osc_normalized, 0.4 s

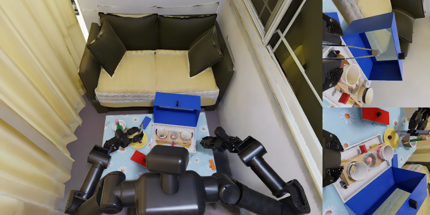R 331 -246 248, 41 59 -70, 82 -57 -1, 0. L 447 155 189, 57 -75 -33, -80 -60 0, 28. Camera -143 45 1392, 54 -3 -84, -5 -100 1

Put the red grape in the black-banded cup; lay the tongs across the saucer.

[0.000, 0.000, 0.000, 0.000, 0.000, 0.000, 1.00, -0.030, 0.116, -0.155, -0.024, -0.031, 0.061, 0.37]
